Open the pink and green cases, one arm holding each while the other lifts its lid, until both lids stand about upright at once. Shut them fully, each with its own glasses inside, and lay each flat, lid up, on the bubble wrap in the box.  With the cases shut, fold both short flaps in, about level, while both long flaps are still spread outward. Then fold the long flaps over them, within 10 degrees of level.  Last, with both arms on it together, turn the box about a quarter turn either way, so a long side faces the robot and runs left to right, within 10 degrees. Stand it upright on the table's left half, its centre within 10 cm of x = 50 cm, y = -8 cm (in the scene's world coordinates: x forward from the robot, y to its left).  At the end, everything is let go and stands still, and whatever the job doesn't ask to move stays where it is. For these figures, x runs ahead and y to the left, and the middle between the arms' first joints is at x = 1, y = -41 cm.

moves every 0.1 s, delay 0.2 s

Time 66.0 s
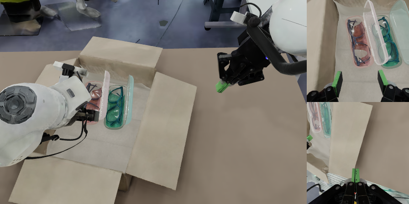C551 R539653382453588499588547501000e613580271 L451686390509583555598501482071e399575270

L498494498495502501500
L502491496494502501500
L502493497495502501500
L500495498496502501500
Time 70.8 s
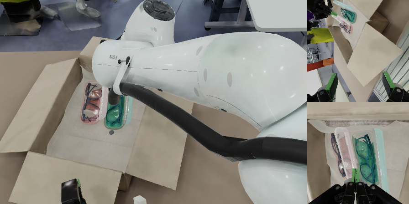C551 R471685407463592516589540479000e550583302 L464664319477558578523581446086e374596216

R479499508 L503500486505503501500
R500500500 L500500500500500500500
R500500500 L500500500500500500500
R505497500 L503501496
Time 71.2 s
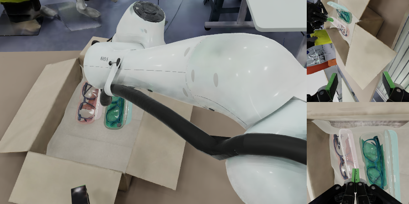C551 R465687409463591516589540479000e547585305 L465669320475556579518583446086e378596217

R493494502 L501500496
R498500500 L498499501
hold
R500497501
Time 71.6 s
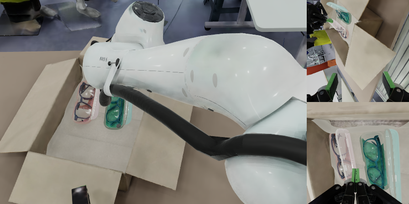C551 R465687409463592516589540479000e547585305 L466670319476557579517582446086e378595217

R500497500
hold
hold
hold
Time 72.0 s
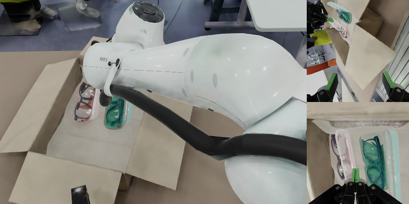C551 R465686409463591516589540479000e547585305 L465669319476556579517583446086e378595217

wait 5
R495500501 L499496506
R490500502 L498491512
R481500505 L497488517
R476502508 L497489516
